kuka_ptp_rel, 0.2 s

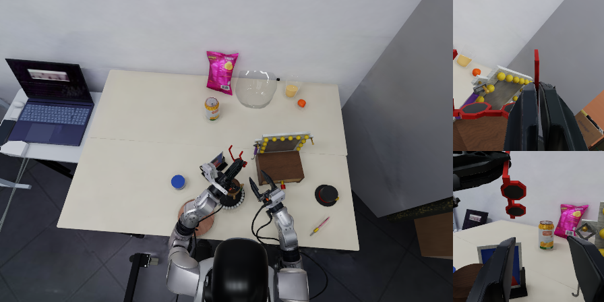R joints -8 -15 6 -30 21 13 19, 318 -55 203, 78 58 24, 60 -80 -1, 44. L joints -31 18 -7 -33 -83 28 24, 337 8 274, 77 -59 22, -56 -48 68, 3. Camera 56 42 1001, 40 2 -92, 7 -100 1

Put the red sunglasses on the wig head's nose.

R: PTP_REL {A1 -1.07, A2 1.02, A3 1.12, A4 1.85, A5 -0.92, A6 -1.69, A7 0.12}
R: GRIP(44.7)
L: PTP_REL {A1 0.25, A2 -1.75, A3 -1.26, A4 -0.57, A5 1.86, A6 -1.17, A7 0.50}
L: GRIP(0.0)
